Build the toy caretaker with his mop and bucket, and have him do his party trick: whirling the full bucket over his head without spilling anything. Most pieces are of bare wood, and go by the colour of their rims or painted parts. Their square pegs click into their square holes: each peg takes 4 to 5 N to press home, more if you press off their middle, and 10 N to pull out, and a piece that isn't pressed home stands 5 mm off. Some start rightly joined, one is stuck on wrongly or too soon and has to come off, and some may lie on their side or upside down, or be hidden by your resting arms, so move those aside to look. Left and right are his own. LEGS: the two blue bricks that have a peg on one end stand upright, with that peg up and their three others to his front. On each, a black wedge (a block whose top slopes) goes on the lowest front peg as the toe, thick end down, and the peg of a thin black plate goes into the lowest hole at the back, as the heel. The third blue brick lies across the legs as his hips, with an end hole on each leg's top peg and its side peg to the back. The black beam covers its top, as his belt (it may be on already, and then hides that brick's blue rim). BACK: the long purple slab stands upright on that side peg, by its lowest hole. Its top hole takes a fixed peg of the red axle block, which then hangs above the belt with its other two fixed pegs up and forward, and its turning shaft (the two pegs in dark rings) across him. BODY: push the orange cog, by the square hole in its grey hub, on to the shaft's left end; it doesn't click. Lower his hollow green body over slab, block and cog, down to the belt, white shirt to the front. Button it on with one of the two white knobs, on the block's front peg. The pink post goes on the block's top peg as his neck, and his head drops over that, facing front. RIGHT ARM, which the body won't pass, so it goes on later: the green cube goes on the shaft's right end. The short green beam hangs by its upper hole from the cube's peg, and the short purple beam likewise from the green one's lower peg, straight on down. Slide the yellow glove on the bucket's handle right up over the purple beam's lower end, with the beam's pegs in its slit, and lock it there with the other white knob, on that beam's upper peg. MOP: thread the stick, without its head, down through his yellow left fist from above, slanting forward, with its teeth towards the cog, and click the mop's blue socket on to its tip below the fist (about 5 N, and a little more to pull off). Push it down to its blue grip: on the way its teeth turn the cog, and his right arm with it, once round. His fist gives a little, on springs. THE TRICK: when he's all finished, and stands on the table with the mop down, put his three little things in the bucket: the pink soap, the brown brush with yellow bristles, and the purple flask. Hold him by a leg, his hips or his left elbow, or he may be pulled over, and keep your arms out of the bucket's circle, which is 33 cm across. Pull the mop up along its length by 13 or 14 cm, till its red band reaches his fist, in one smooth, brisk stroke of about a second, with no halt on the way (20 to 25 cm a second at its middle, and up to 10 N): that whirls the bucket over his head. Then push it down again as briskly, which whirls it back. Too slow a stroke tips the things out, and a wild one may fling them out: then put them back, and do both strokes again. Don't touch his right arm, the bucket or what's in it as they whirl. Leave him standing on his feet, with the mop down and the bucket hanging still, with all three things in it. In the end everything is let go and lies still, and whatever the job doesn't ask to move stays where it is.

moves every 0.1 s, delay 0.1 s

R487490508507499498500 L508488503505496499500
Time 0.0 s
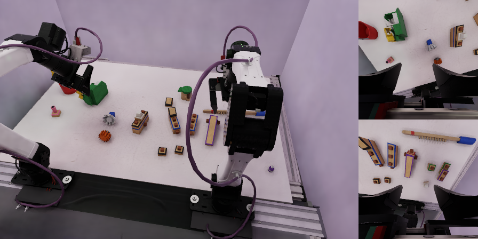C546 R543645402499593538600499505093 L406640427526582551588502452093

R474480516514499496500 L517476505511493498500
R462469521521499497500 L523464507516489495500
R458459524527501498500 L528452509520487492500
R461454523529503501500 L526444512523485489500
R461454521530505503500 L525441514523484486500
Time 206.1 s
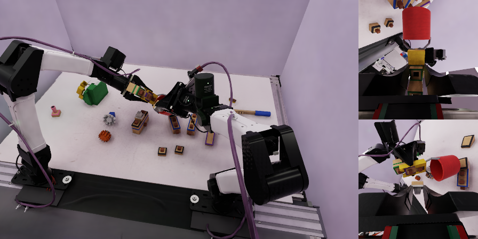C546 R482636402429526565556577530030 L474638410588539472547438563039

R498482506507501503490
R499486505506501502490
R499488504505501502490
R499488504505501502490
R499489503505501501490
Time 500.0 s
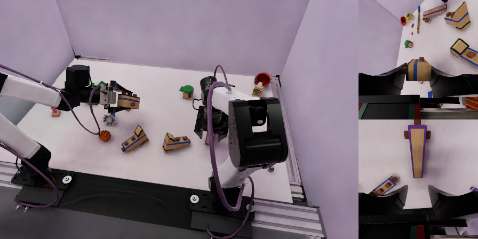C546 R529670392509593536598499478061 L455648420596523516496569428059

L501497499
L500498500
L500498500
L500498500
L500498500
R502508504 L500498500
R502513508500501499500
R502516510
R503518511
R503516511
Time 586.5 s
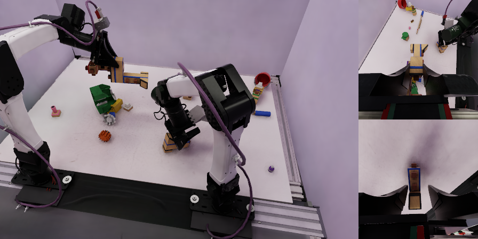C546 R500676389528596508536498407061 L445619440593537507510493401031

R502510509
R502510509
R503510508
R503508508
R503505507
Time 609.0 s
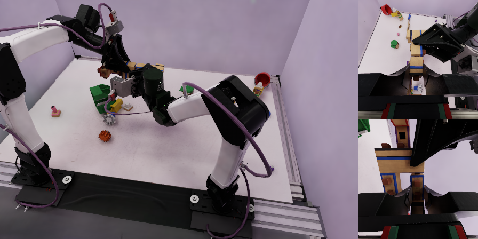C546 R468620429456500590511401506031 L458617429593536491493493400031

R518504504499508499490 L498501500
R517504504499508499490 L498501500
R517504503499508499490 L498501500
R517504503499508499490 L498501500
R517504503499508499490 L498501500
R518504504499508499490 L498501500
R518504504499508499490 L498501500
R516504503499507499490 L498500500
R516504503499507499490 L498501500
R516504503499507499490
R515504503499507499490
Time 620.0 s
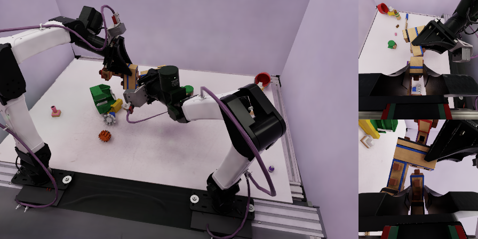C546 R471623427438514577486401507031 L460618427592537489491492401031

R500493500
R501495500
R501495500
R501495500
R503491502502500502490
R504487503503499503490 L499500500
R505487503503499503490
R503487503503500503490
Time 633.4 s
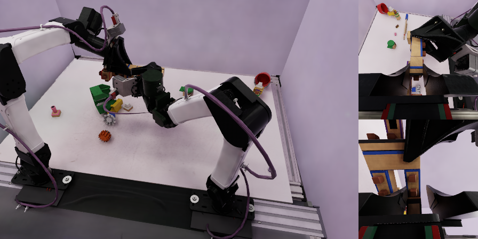C546 R474619426466500594512401504050 L460619427593535488491491401031

R496490452499494498500 L500498505503499500490
R494482458499496499500 L499500507504498501490
R492473464499497499500 L498502510504497502490
R492467467500499499500 L498504511504496503490
R503461483501502500500 L498505512505495504490
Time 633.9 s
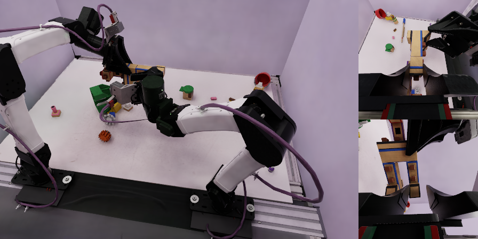C546 R475614411467503594510401506050 L461617425594531484487489401031

R514457499502506501500 L497506513505495504490
R524471513499509497500 L499502509504497502490
R515496513495506492500 L500500507503498501490
R513506516494504490500 L500500506503499500490
R513508519494503490500 L500499506
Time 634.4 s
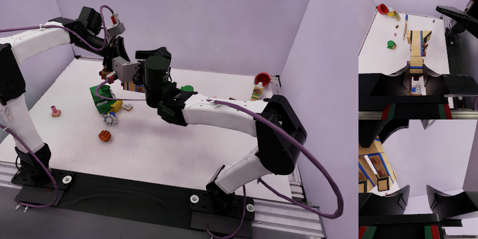C546 R484596413482494598519402498050 L460618427593536489491491401031

R519504525494505492500 L500499505
R511504520495502493500 L500499505
R508505520495500493500 L500499505
R509510522494500493500 L500499505
R517509528493502493500 L500499505
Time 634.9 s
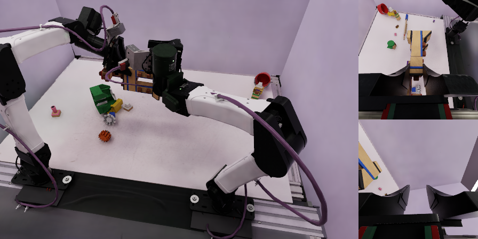C546 R497592421497495600517402495050 L460618427593536489491491401031

R509509523494499493500 L501499505
R508509521494498494500 L500498505
R508511521494497494500 L500498505
R516510526493499494500 L501498504
R509510522494498495500 L501498504
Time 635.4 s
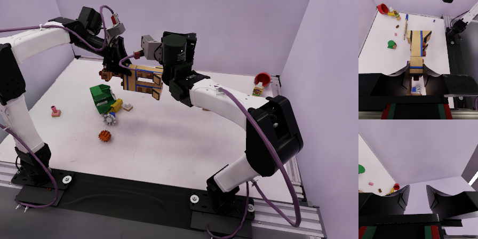C546 R511590428512495599516401493050 L460619427593536489491492401031

R509512521494497495500 L501498504
R510514521493497495500 L501498504
R519515524493499496500 L501498504
R513513521494498496500 L501498504
R511516519494496496500 L501498504
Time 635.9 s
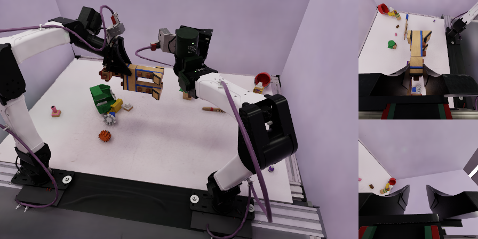C546 R525590433525496597514401492050 L460619427593536489491492401031

R512520518494496497500 L501498504
R521521520494498497500 L501498504
R513521518494497497500 L501498503
R510528516494496498500 L501498503
R509534515494495498500 L501499502
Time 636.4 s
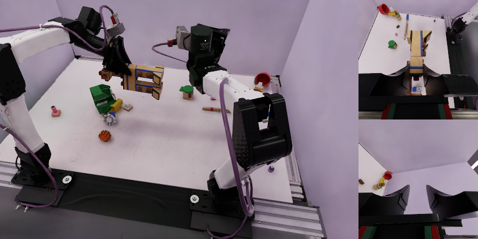C546 R538592436534497594513401492050 L460618428593536490492493401031

R518540514494496498500 L501499502
R512540513493495498500 L501499502
R506546510493494498500 L504504501504501503490
R501549507494492499500 L508509500507502507490
R506556504494493499500 L511514500510503510490
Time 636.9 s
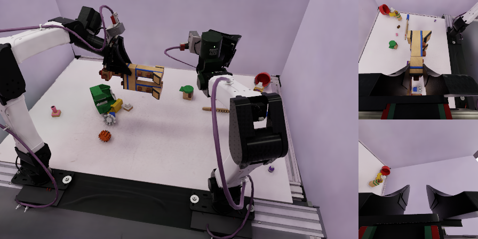C546 R548599436541496591512401491050 L459619429592537491492496400031

R504547505494493499500 L509512498508503509490
R503543502496493499500 L509514493507505510490
R502543500497493500500 L507515492507505511490
R506552496496493500500 L508515493509506513490
R502545498495493499500 L506513492507505511490
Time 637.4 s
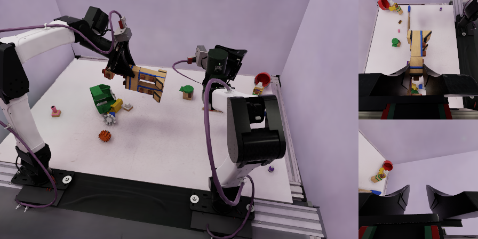C546 R556612432546498589511401492050 L463623429588548493488507401031

R494531504496491500500 L506515490508506513490
R486519509497490500500 L504517490511507515490
R484516510496489500500 L505518490513510518490
R485519509494490500500 L505519489515512519490
R485521509493490500500 L502519489515513520490
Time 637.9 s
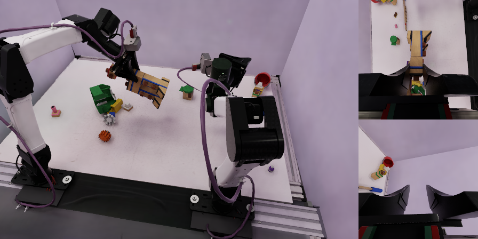C546 R559614431547496588511401489050 L466627427579561493477518404031

R485522509493490500500 L498520489516513521490
R485522509493490500500 L496518489515513521490
R485522509493490500500 L496516489516514521490
R485522509493490500500 L495514490515515521490
R485522509493490500500 L494514490515515521490
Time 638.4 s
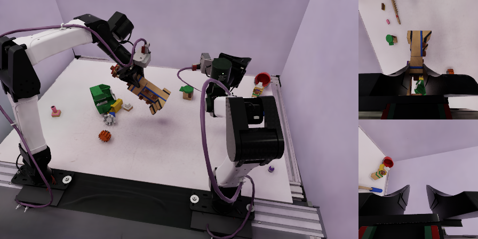C546 R558615431546496589511401489050 L467633424564577494458528414031

R486521509493491500500 L494513490515516521490
R488519508494492500500 L493513490515516522490
R491513506496494500500 L493512490515517522490
R494508503497496500500 L492511491515518522490
R494506503498496500500 L492510491515518522490
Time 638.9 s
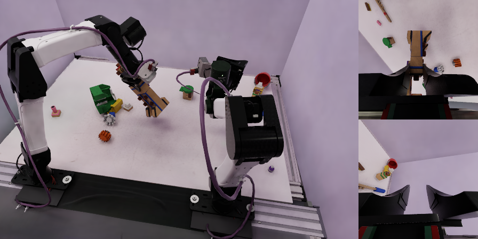C546 R557618432542499591511401494050 L469636421548587497438531428031

R495505502498497500500 L491509492515518522490
R495505502498497500500 L492508492515518522490
R495506502498497500500 L493508492515518522490
R496506502498497500500 L493508493515519522490
R496505502498497500500 L494508493515519522490
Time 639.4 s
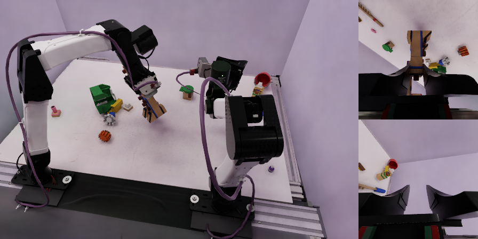C546 R556619432541499591511401494050 L470639418530595503418527450031

R496505502498497500500 L494508493515519522490
R495505502498497500500 L495507493515519522490
R495505502498497500500 L496506493515519522490
R495505502498497500500 L497505493516520522490
R496505502 L497505494516520523490
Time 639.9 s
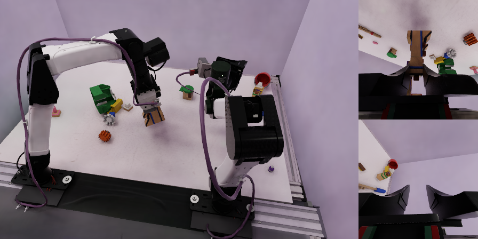C546 R556619432541499591511401494050 L473643414515598511405518474031

R496505502 L496505494517520523490
R496505501 L493508497514514519490
R497504501 L489510501511509515490
R497504501 L486511503509505512490
R497504501 L484514504507503511490
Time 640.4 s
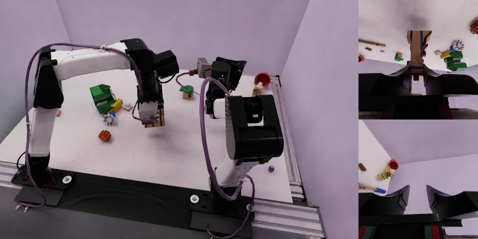C546 R556619433540500592511401495050 L476646411507598519401509491031

R497503501 L486512503507502510490
R497503501 L487509503507502509490
R498503501 L488508503507501508490
R498503501 L487509502507501508490
R498503501 L487506502506501508490
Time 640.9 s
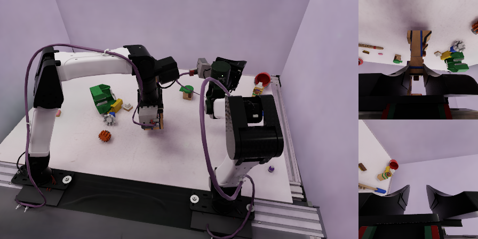C546 R556619433540500592511401495050 L476650411505598519400506493031

R497503501 L487503502506501508490
R497503501 L488499502506501508490
R497503501 L487499501506501508490
R498502500 L487499501506501508490
R498502500 L487499501506501508490
R499502500 L487499501506501508490
R499502500 L487499501506501508490
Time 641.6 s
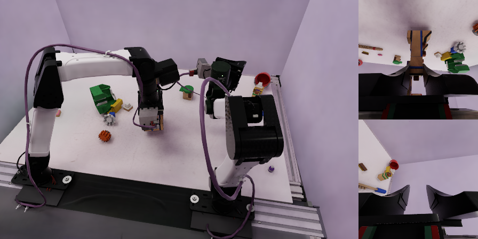C546 R556619433540500592511401496050 L476652412504598520400506493031

R499502500 L487499501506501508490
R498502500 L488499501505501507490
R498502500 L489498501503500505490
R498502500 L491498502502500504490
L491498501502500503490
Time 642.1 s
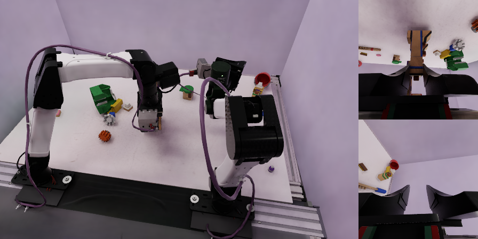C546 R556620433539500592511401496050 L474652412501597523400502494031

R499502500 L492498501502500503490
L492497501502500503490
L494495502
L494495502
L494495502
L494495502
L494495502
L494495502
L494495501
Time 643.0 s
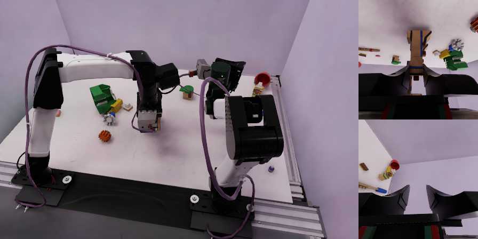C546 R555620433539501592511401497050 L474653412499597524400501494031

L495495501
L496495500
L497496499
L497495499
L497495499
L498496499
L498501500
L498506500
L498508500
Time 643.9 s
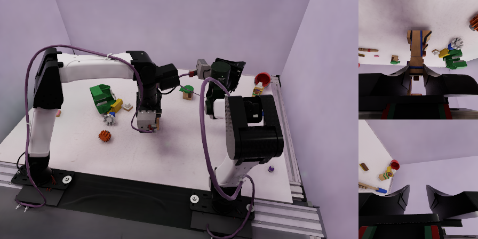C546 R555620433539501592511401497050 L472654412497597524400498495031

L501507502
L504505503501499496490
L505502504501499496490
L504502503501499496490
L504503502501499496490
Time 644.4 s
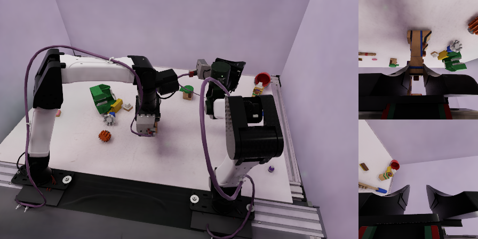C546 R555620433539501592511401497050 L471657412496597524400497495031

L503504502500499497490
L503505502500499497490
L503505502
L503504501
L503504500
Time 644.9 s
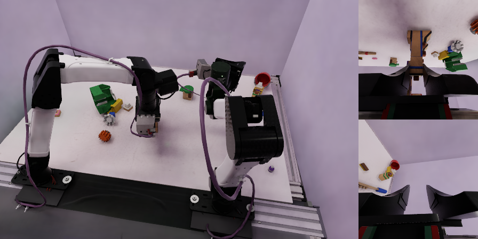C546 R555620433539501592511401497050 L471658412497597526400498495031

L503504500
L503504500
L503504500
L503504500
L503504500
L503504500
L503504500
L503504500
L503503499
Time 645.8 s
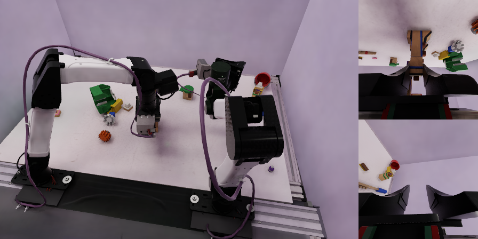C546 R555620433539501592511401497050 L472658412497596526400499495031

L503503499
L503503498
L503503498
L503503498
L503503498
L503503498
L503503499
L503503499
L503503499
L503503499
L503503499
L503503499
L503503499
L503502499
L502502499
L502502498
L502502498
L502502498
L502502499
L502502499
L502502499
L495498498499500502490
L488494497500499504490
L488495497500499504490
L489495497499499504490
L488495498499499504490
L488495498500499504490
L489495497500499504490
L489495497499499504490
L488495498499499504490
L488495498499499504490
L489495497500499504490
L489495497499499504490
L489495497499499504490
L489495498500499504490
L489495497500499504490
L489495497499499504490
L488495498500499504490
L488495498500499504490
L489495497499499504490
L489495497499499504490
L489495497500499504490
L489495497500499504490
L489495497499499504490
L488495498499499504490
L488495498500499504490
L489495497500499504490
L489495497500499504490
L486493497500499505490
L483492498500498506490
L481491497500498506490
L481491497500498506490
L482491497500499506490
L483491497500499506490
L483491497500499506490
L483491497500499506490
L483491497500499506490
L483491497500499506490
L484491497500499506490
L484491497500499506490
L484492497500499505490
L484492497500499505490
L484492497500499505490
L484492497500499506490
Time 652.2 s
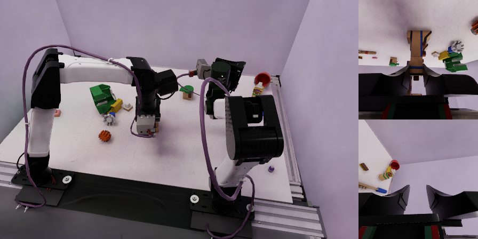C546 R555620433539501592511401497050 L472658412498596526400499494031

L485492497500499506490
L486492498500499505490
L488492499500499504490
L488492499501499504490
L489493499501499504490
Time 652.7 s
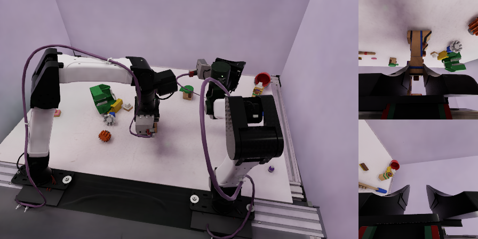C546 R555620433539501592511401497050 L471657412497597525400498494031

L489493499501499504490
L489493499501499504490
L489493500501499504490
L489493500501499504490
L489493500501499504490
L489493499501499504490
L489493499501499504490
L490493500501499503490
L492493501501499503490
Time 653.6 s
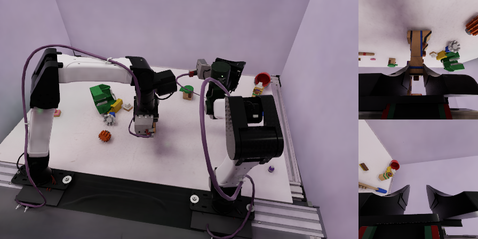C546 R555620433539501592511401497050 L469657411495597525400496494031

L494493501
L494494501
L494494501
L498497501501500500490
L503500501501500498490
L503500501501500498540
L502500501500500499540
L501500501500500499535
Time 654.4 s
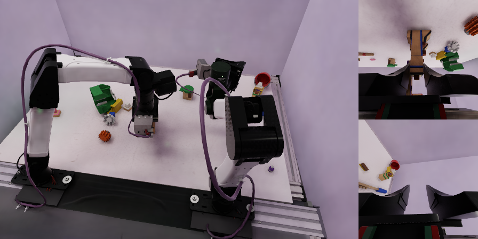C546 R555620433539501592511401497050 L469657411495597525400497494068

hold
hold
hold
hold
L501497500
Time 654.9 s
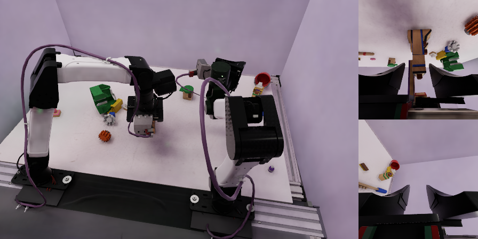C546 R555620433539501592511401497050 L469657411496597525400497494071

L501493499
L501487497
L501481496
L503475495
L502471494
R492506511495495500511 L501469488500499499500
